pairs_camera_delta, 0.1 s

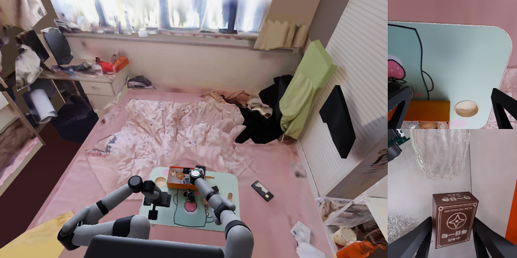R 44 328 1334, 10 45 89, 22 -88 42, 44. L -190 409 1049, -2 69 73, -100 -7 3, 89. Camera 1197, 2 -71 -71

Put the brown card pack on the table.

R: position x=-1 y=-5 z=-6 rotation rx=+0.1 ry=+0.0 rz=+0.0 grip=-5 | L: position x=+2 y=+1 z=-1
